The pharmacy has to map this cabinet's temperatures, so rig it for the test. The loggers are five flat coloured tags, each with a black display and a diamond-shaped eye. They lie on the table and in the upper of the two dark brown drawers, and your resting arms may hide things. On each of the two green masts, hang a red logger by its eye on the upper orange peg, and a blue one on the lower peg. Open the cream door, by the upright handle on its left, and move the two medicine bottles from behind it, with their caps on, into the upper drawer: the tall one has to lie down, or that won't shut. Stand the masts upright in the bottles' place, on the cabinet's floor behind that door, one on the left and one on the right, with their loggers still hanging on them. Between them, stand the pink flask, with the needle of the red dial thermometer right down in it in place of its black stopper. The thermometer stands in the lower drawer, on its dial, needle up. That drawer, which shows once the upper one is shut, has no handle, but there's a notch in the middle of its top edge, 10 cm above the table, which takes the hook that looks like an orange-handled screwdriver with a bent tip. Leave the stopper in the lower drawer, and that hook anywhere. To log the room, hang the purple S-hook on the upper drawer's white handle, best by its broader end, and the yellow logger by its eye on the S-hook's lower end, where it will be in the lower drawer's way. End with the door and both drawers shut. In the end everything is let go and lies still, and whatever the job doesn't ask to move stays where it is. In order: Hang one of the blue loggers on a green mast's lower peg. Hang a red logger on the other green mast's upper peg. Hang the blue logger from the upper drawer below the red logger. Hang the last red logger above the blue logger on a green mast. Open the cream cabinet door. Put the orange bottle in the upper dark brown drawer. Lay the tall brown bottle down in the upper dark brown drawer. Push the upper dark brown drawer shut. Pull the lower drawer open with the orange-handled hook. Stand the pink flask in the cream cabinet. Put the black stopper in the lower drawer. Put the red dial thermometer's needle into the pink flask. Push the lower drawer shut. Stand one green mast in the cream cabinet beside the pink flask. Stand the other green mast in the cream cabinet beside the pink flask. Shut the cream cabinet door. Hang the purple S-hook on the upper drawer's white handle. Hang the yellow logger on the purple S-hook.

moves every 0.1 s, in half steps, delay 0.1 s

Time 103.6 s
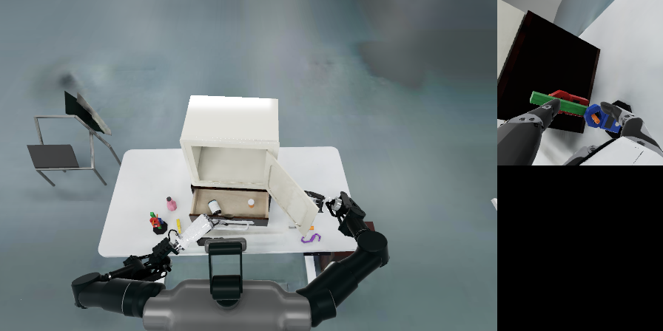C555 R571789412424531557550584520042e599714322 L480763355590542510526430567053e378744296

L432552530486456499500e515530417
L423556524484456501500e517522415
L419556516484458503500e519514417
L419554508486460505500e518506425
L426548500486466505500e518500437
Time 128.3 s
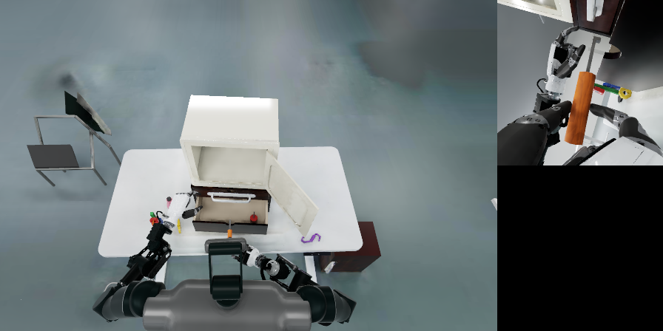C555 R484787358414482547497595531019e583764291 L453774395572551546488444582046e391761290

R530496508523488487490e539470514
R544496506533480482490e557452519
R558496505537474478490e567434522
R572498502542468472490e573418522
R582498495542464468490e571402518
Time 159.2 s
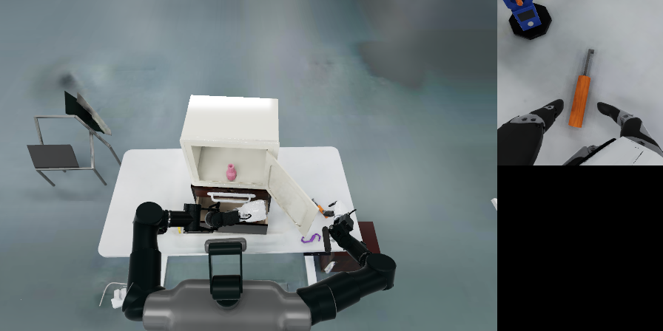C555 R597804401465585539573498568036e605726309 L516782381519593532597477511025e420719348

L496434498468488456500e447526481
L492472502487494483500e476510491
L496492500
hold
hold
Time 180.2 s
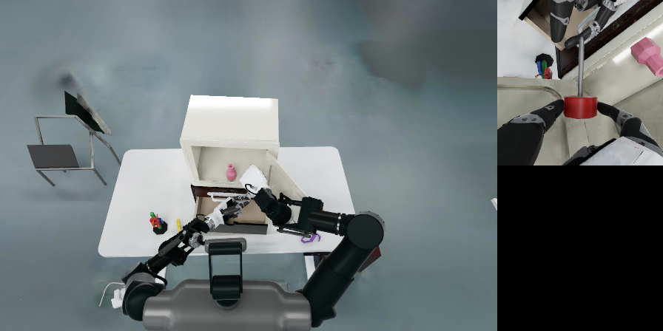C555 R510730389520586547426481564034e577670321 L505745378592464514508552585020e407765312

L516544459473518486500e483496489
L512546457469518484500e481496489
L508546458467516482500e479494487
L502546462463512480500e479494487
L494546468459508480500e477494485
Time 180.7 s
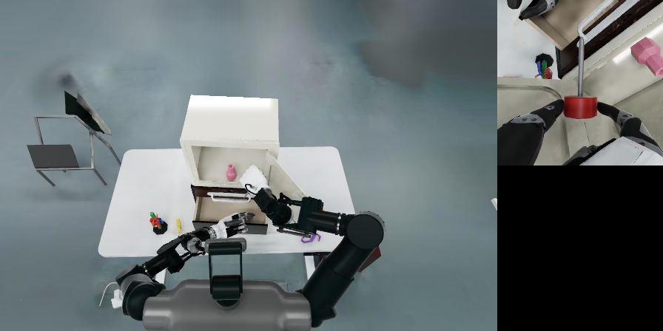C555 R510730389520586547426482564034e577670321 L509755367588453510530570565020e402764310

L487544473457504480500e477492485
L481544483455498477500e477492485
L472548490453494477500e477490485
L466552500453488479500e477490485
L460556508455484481500e479490485
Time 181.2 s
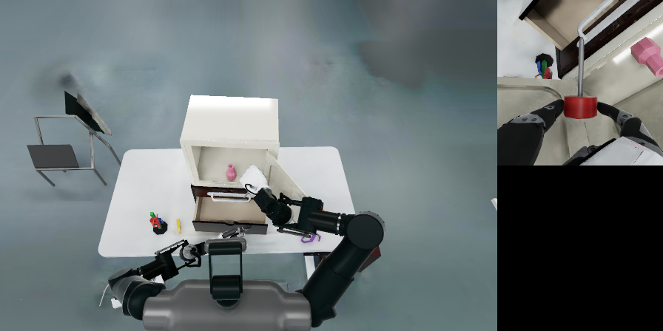C555 R510730389520586547426482564034e577670321 L505765362576443531548581533020e397761306

L455560512457482484500e481490487
L449564515459478488500e481490487
L447566515461476490500e483490487
L447566515464476492500e485492489
L447564513468476494500e487492489
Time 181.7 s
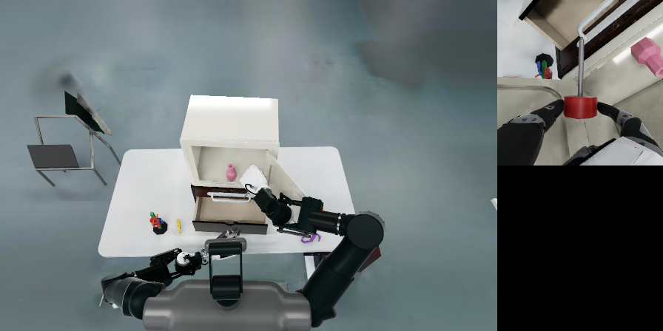C555 R510730389520586547426482564034e577670321 L493780365559451564556582511020e392759303

L451558509472478496500e488492491
L458548506478482499500e490494491
L468536504484486499500e492496494
L480524503490492499500e496498496
L490512501e498500498
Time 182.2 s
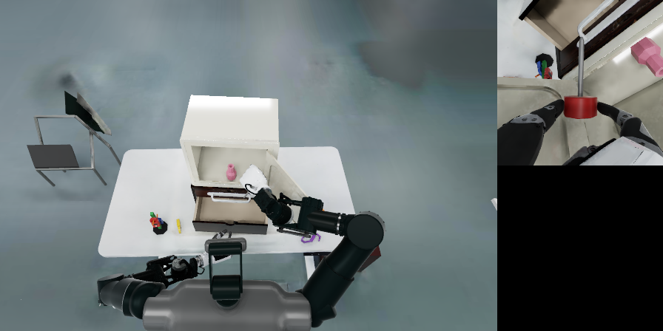C555 R510730389520586547426482564034e577670321 L483791367546464581558582503020e390757302

L494506502
L496504502
L496504502
L498502502
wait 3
R498500506502500494490e492498506
R491500524509498482490e471498518
R477496545518494469490e446500535
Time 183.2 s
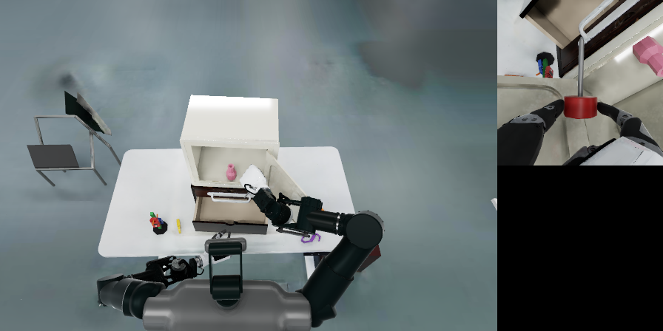C555 R510730390523584549425483564034e575670322 L483792367546465582558582503020e390757301

R463494556524492457490e423504548
R445490559531492454490e405512551
R429488554535490454490e395520550
R416488541535488456490e393528542
R414490525532490464490e404532533
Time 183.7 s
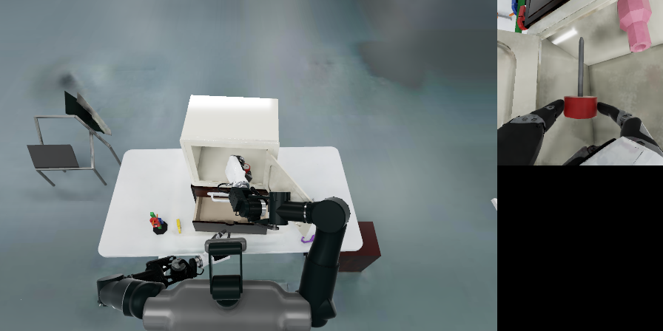C555 R499725405546554570418497557034e556672332 L482792367546465582557582503020e390757301

R425492514525492475490e423530522
R450500505515494485490e451520511
R478502501504498494490e480510505
R494502500
hold
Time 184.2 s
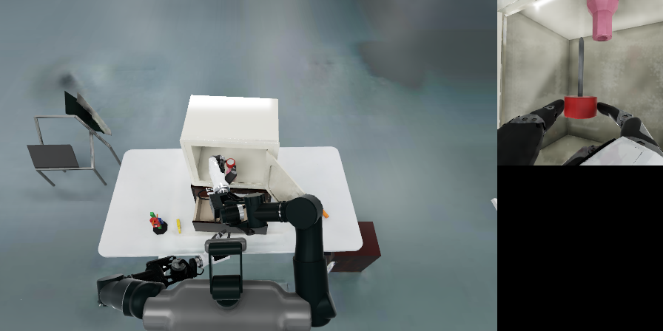C555 R487723407550534579415502553034e542677336 L482792367546465582557582503020e390757301

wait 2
R497500512
R497500524500498500490
R500500528500496500490
R500500528
R502500530498498502490
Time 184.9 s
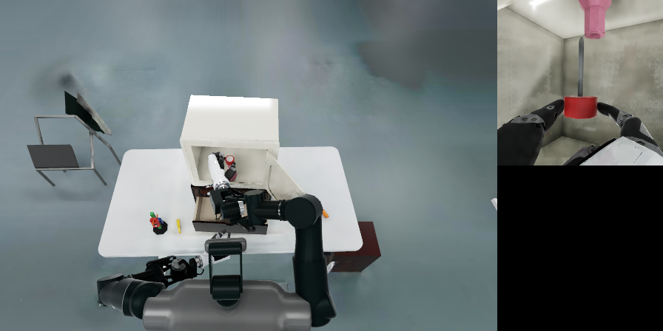C555 R486723412549535580414502551034e542677337 L482792367546465582557582503020e390757301

R500500530
R500500530
R498500528500498500490
R499506516
R502508506
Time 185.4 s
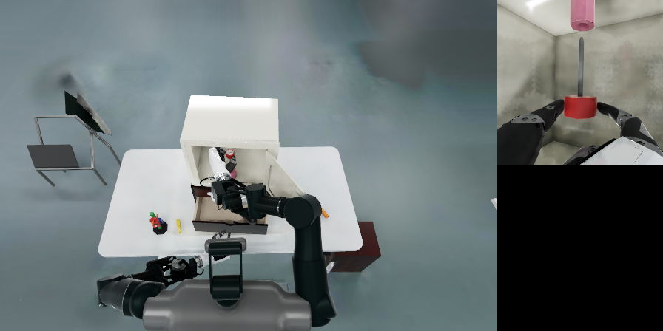C555 R486723419547536581413502550034e541679337 L482792367546465582557582503020e390757301

R500516500
R500520500e507524514
R500530500e509530519
R504536500
R502522500
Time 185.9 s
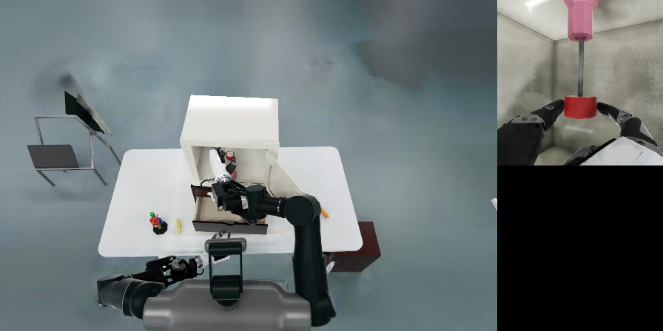C555 R486727419547535581413501550034e542683340 L482792367546465582557582503020e390757301

R500518498
R500520500
R500522500
R500520500e505524512
R500518500e507526512
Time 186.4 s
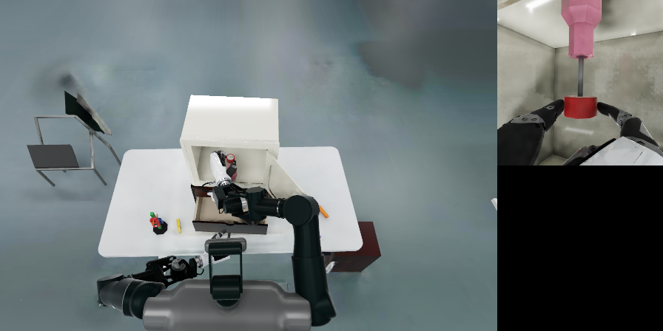C555 R485732419547535581413501549034e542686341 L482792367546465582557582503020e390757301

R504524500
R502516500
R500512500
R500512500
R500512500
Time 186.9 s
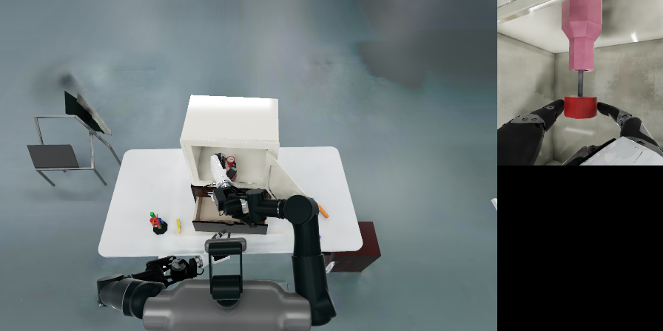C555 R486736419547536581413502550034e543690343 L482792367546465582557582503020e390757301

R500510500e508520508
R500510500e508522508
R506516500
R504508502
R502502502
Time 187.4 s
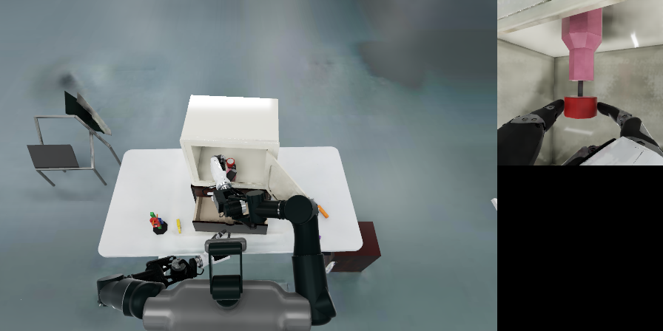C555 R486738419547536581413502549034e543693344 L482792367546465582557582503020e390757301

R502504502
R500506500
R500506500
R500506500e506516506
R502506500e508518506
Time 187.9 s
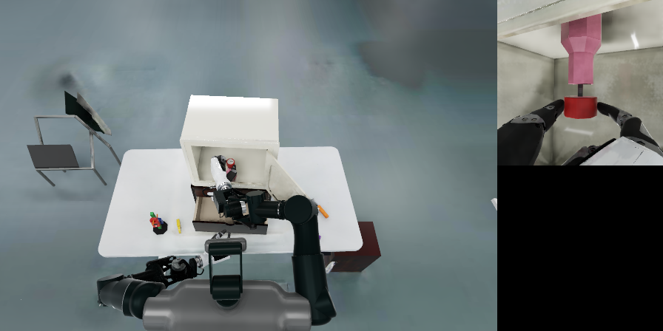C555 R485739419547536581413502549034e543694345 L482792367546465582557582503020e390757301

R506512500
R504508502
R502506502
R500506502
R500506500
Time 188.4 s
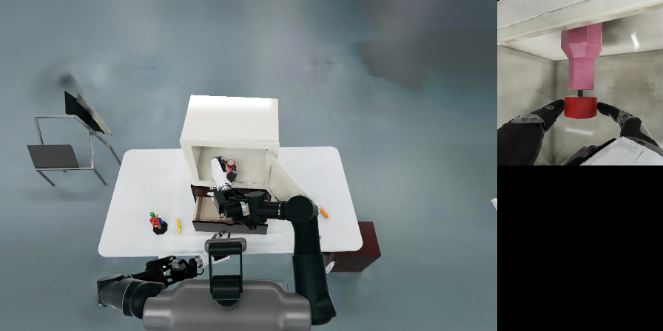C555 R486741419547536581413502550034e544697345 L482792367546465582557582503020e390757301

hold
hold
Re506510502
Re506510502
R504506500
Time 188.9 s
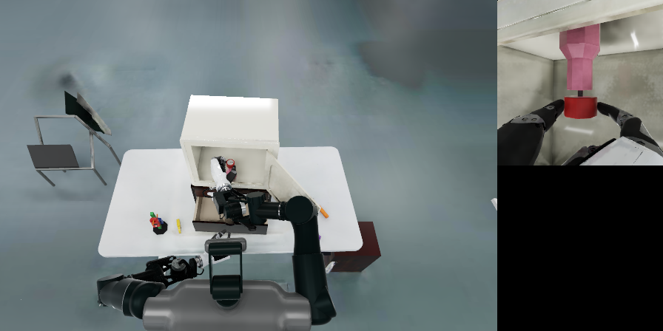C555 R485741419547535581413501549034e544698346 L482792367546465582557582503020e390757301

hold
hold
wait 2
R500500500500500500523
R500500500500500500523
R500500500500500500518
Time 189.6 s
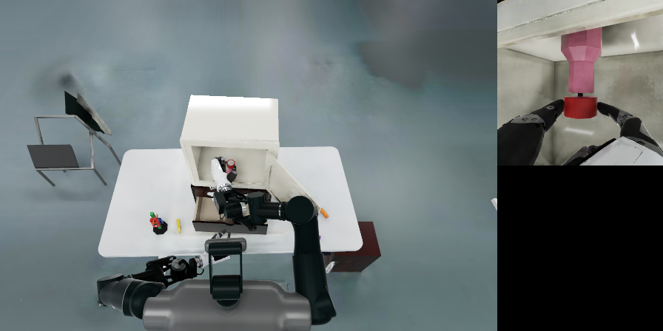C555 R486742419547536581413502550039e545698346 L482792367546465582557582503020e390757301

R500500500500500500505
hold
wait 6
R487500485494496502500e498488498
R453504447478484501500e493460490
R416502395462468500500e489428477
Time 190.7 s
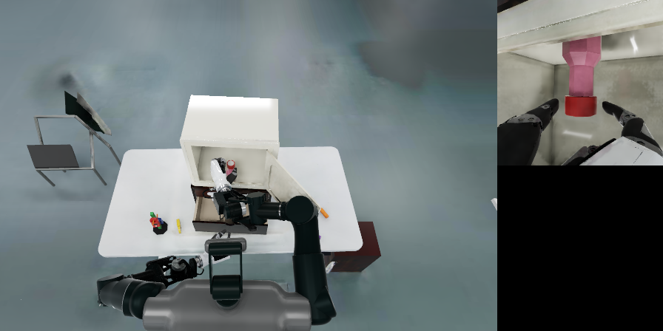C555 R484743416545540580412504547046e544696345 L482792367546465582557582503020e390757301

R402496350454458497500e486408463
R417496327454456493500e488406455
R445496339463460490500e491420453
R474494392478474491500e494446466
R490490459494490496500e497476484
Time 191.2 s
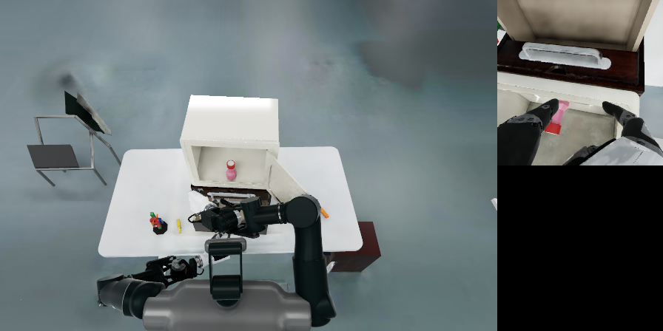C555 R465747379523569569403521511046e542678337 L482792367546465582557582503020e390757301

R496494492
hold
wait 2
R496494496496502506500e508500500
R489480485483504521500e528502504
R479456473468506540500e556506507
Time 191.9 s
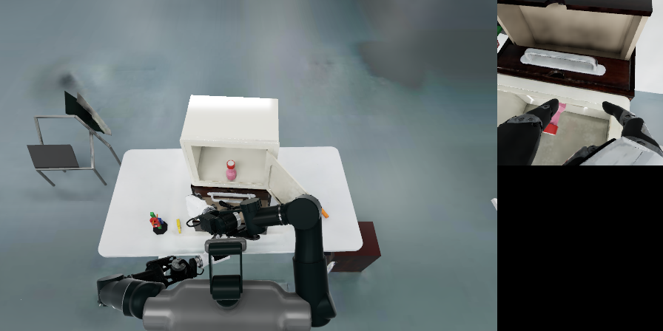C555 R464745374519573566402519508046e543676336 L482792367546465582557582503021e390757301

R476424469455510558500e580510506
R478384471448512573500e600516502
R491338483447512587500e614522494
R516302499451512593500e619528483
R547280515459514594500e616532472
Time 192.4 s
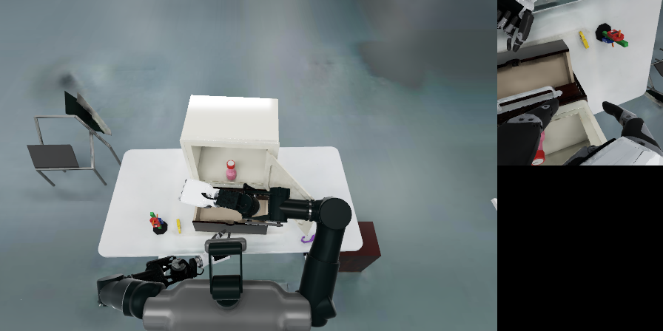C555 R456715364467590528409462517046e564679335 L482792368546465582557582503021e390757301

R577278522467514590500e608532462
R601296526475514583500e595530457
R607328524482512569500e577528456
R595372517489510551500e556522463
R563428514494508530500e533512476
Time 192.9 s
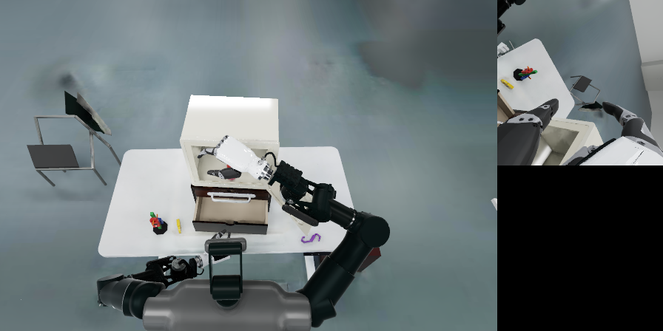C555 R475663366414550514458418538046e586686327 L482792368546465582557582503021e390757301

R528476508497504510500e515506489
R508498502
hold
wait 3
R504496502498500504500e502504502
R516488507489500511500e506514502
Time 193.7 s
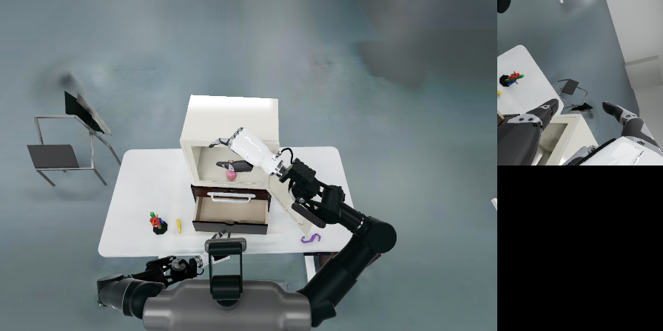C555 R480656368411542515467415541046e590688324 L482792368546465582557582503021e390757301

R531478518479500523500e512526503
R550474529468500532500e518536501
R572470540460500540500e522548497
R593470553455500546500e527556491
R613478564449502551500e529562486
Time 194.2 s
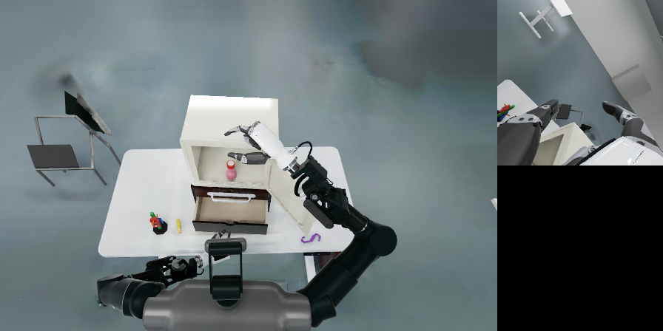C555 R492647371402518505488421560046e594696324 L482792368546465582557582503021e390757301

R628486569447502553500e531564480
R638498570447502555500e532564472
R648508568447502555500e530560466
R647520558449502551500e528556460
R641528550453502547500e527548455
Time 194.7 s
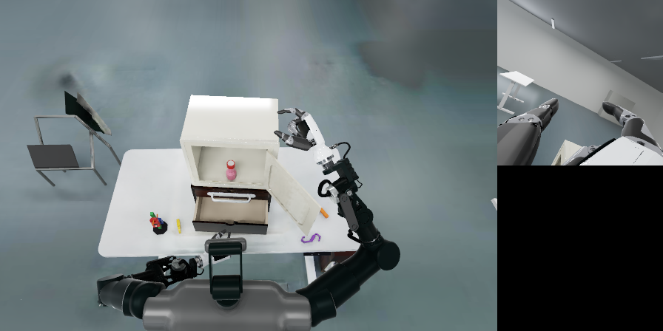C555 R526640384405469505519457589046e601711318 L482792368546465582557582503021e390757301

R630534541460500544500e523540455
R618532531464500540500e518534457
R599532522470500534500e516526461
R577530514476500527500e512518465
R555524511483500519500e507512474
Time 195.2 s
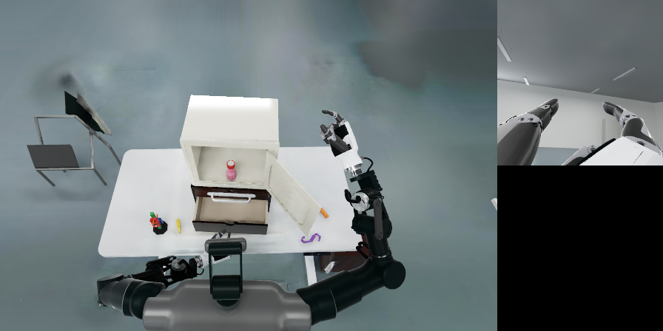C555 R556644389422440517526494597046e606720308 L482792368546465582557582503021e390757301

R534516508489500509500e505506484
R514510507494500504500e502502494
R504504502
hold
hold
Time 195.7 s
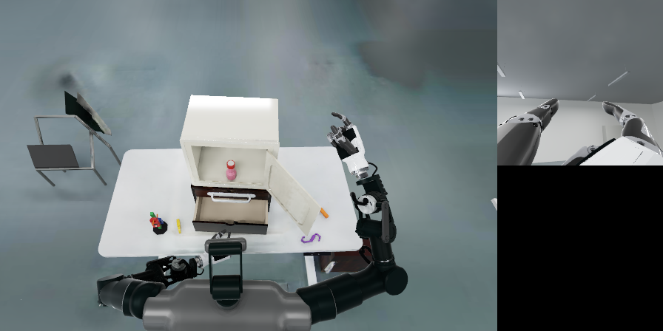C555 R562646391426436521526502597046e607721305 L482792368546465582557582503021e390757301

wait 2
R502508506496498504500e498504502
R509528521489494513500e496518506
R518558543476488531500e489538511
R526594566465482546500e481558515
R530628576457476560500e471576512
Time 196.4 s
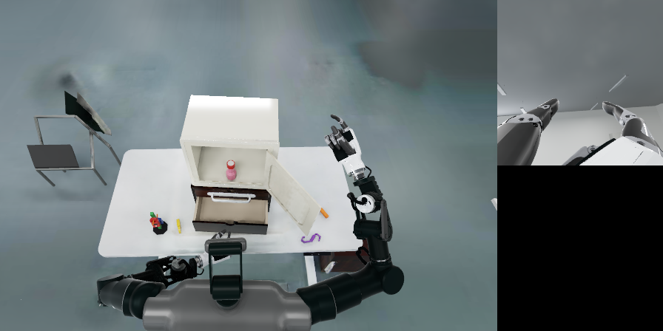C555 R564654396435428524518517597046e605727306 L482792368546465582557582503021e390757301

R530664582448474571500e462592508
R524696579442472579500e452602497
R512720569437472587500e441608487
R501736550437474593500e429608474
R486742529439474597500e420604462
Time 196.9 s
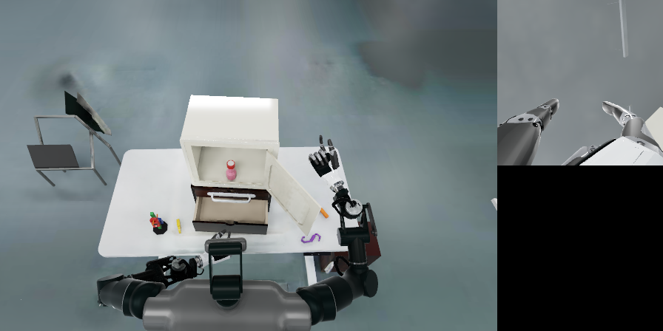C555 R570698414482417553468556576046e594749306 L482792368546465582557582503021e390757301

R473740509441478597500e415594451
R461726488445482595500e409582445
R454704471451486591500e409568441
R450678463457490586500e413552443
R452646459466494576500e421538448
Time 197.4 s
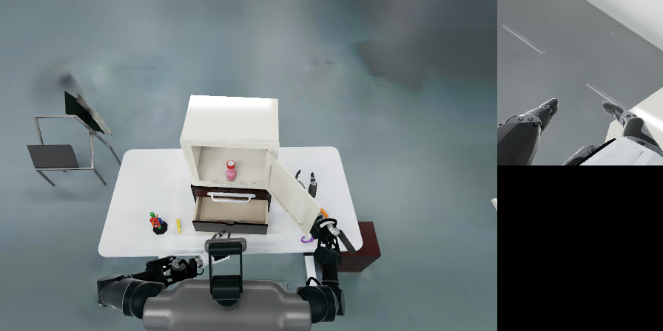C555 R563752413526456586415532541047e574769294 L482792368546465582557582503021e390757301

R456612462473498561500e432526456
R466582468479500545500e448516465
R479550481488500527500e467508480
R492522492495500512500e484504491
R498506498
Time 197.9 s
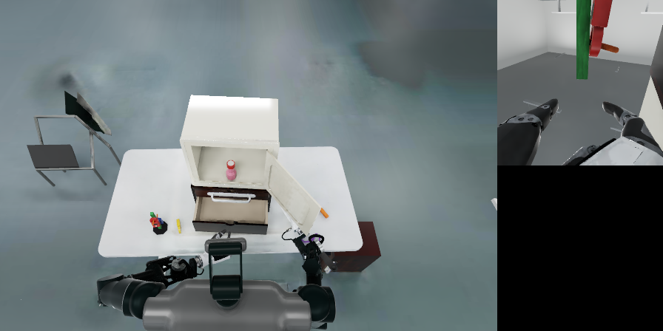C555 R555773406536486592407501536047e561774285 L482792368546465582557582503021e390757301

hold
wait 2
L500504506
L499508512
L500510530
L502510544
